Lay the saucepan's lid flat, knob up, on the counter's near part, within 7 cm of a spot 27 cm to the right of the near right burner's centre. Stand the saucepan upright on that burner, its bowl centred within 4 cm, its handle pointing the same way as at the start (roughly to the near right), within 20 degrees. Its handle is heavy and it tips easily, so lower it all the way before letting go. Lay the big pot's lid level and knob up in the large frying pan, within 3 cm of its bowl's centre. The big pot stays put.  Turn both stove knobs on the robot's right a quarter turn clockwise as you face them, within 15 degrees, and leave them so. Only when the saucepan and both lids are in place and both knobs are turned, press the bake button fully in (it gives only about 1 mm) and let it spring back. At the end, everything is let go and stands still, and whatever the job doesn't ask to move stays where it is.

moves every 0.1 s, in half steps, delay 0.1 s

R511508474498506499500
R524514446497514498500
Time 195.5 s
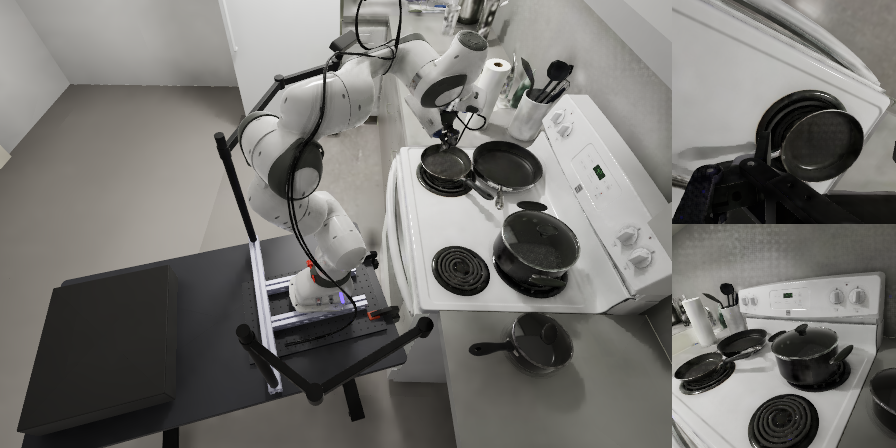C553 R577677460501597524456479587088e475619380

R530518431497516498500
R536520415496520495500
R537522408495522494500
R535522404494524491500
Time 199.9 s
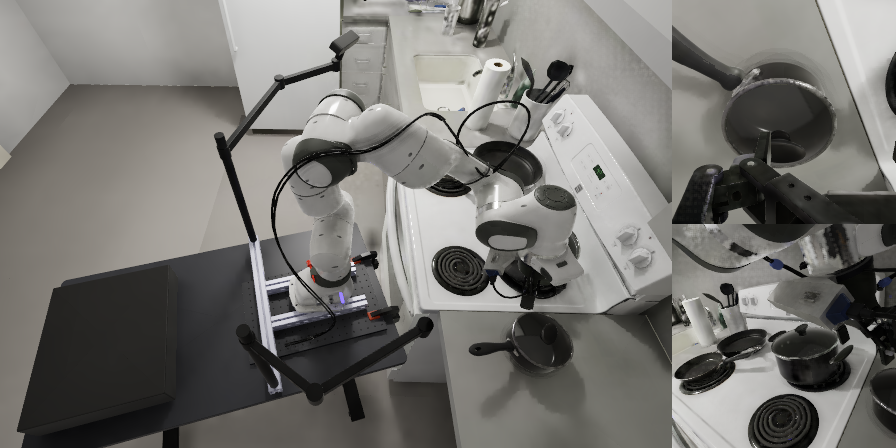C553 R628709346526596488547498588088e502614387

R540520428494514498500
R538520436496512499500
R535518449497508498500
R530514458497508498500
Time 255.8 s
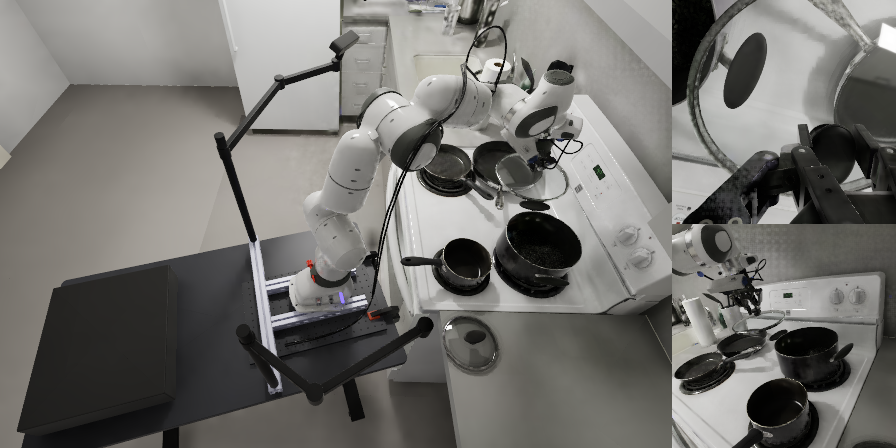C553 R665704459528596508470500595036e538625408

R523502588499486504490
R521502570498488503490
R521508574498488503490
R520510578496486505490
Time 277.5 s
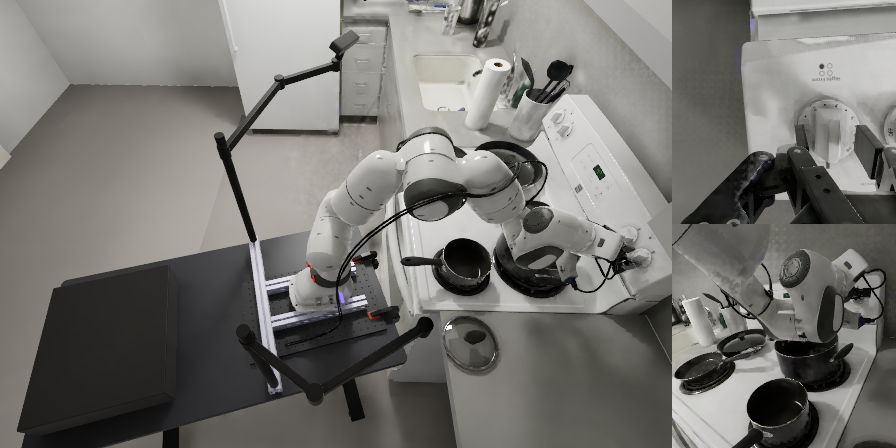C553 R702701371592540495507496600033e553633382

R510506503491494496475
R509508501494496495482
R508508499495498496486
R508506499497498498486
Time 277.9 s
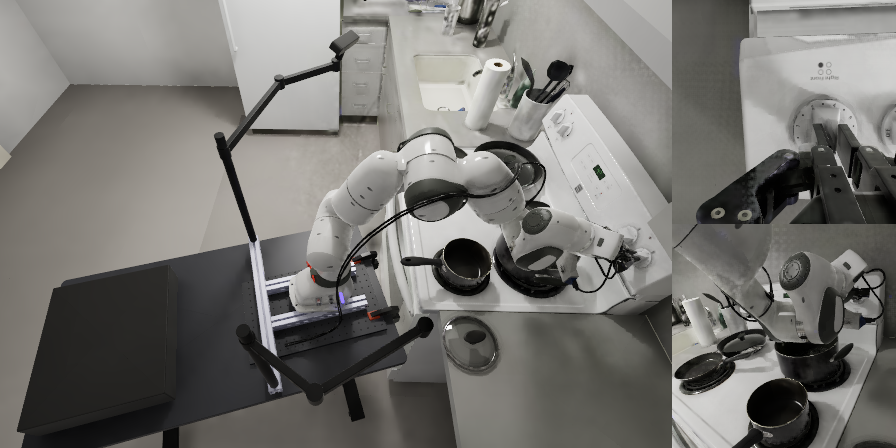C553 R703701372592539496505498600015e553634382

R508506499496498499486
R508506499
R508506499
R508508499
R508506499
R508506499508502499490
R508506499518508498490
R508506499540514496490
R508506499555522495490
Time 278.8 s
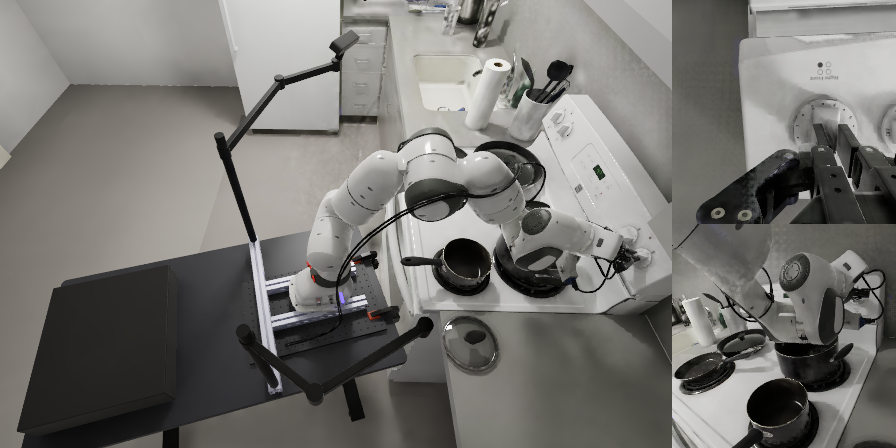C553 R703701372592538496507495600015e553634382

R508506499567526496490
R508508499572530495490
R508508499577532496490
R508508499580532496490
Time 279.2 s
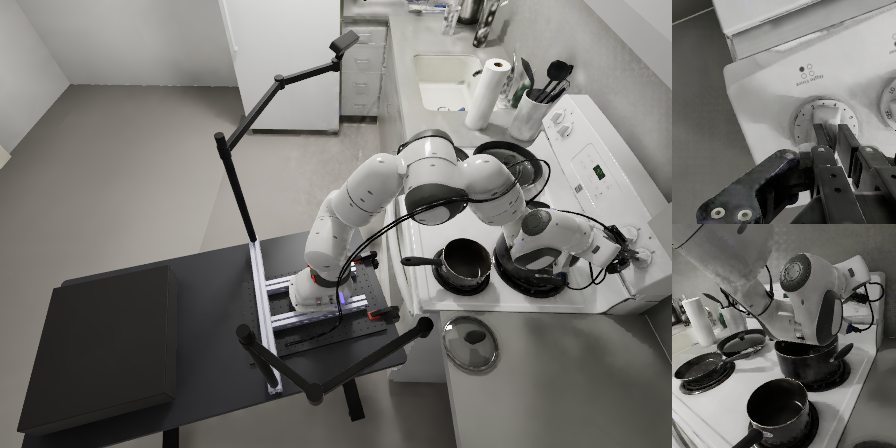C553 R703701372592538496518466592015e553634380

R508508499580532496490
R508508499580532496490
R508508499580532496490
R508508499580532496490
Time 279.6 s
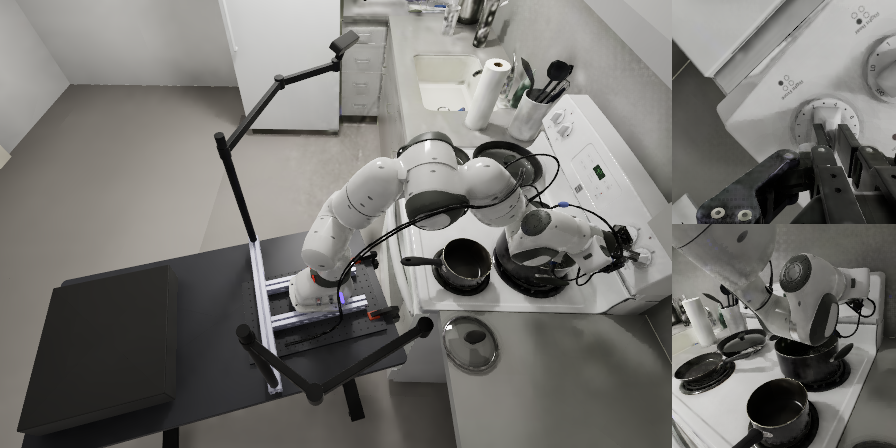C553 R703701372593538496530434569015e553634377

R508508499580532496490
R508508499580532496490
R508508499577530496490
R507508497574530497490
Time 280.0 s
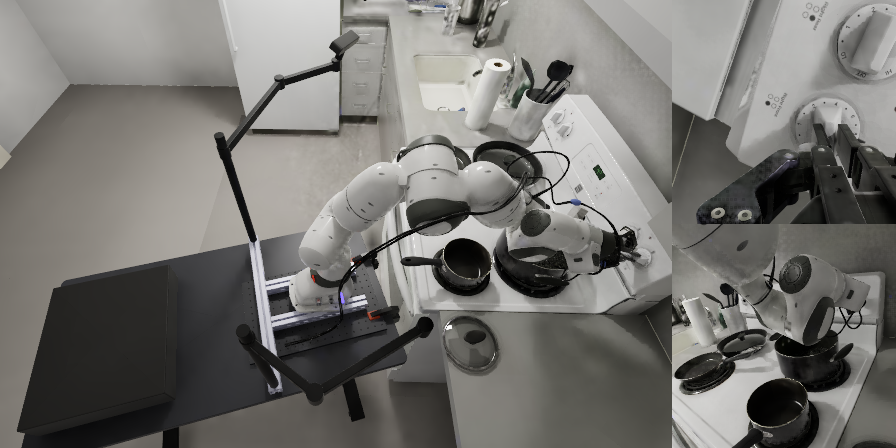C553 R703701372593537496536414535015e553635375

R507508497564526497490
R507508497556522498490
R507508497538514498490
R508508499526510499490
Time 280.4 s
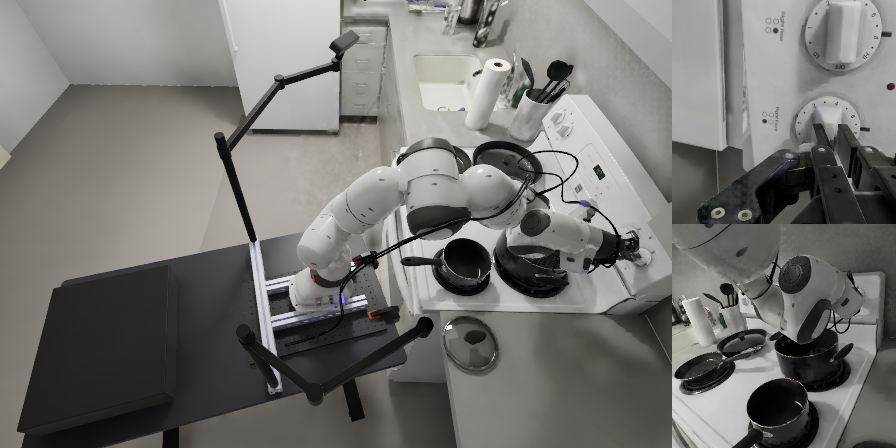C553 R703701372593537496537407504014e553635372

R508508499516506499490
R508508499513504499490
R508508499510504500490
R508508499510504500490
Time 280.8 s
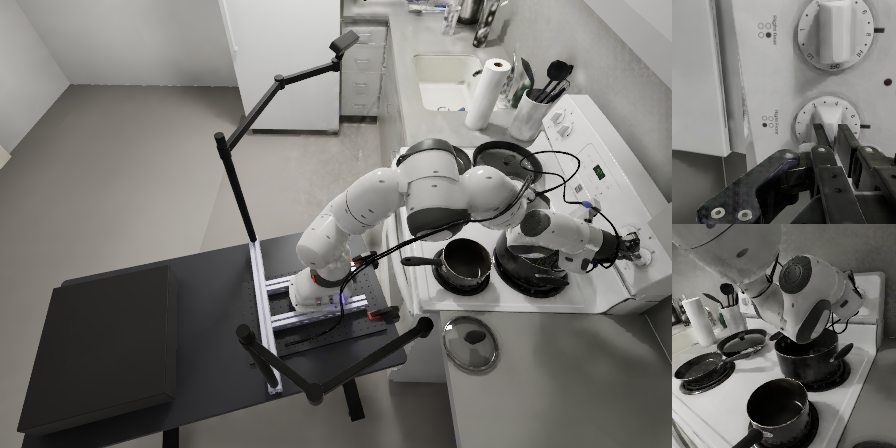C553 R703701372593537496537407499014e553635372

R508508499508504499490
R508508499508504499490
R508508499507502500490
R508508499507502500490
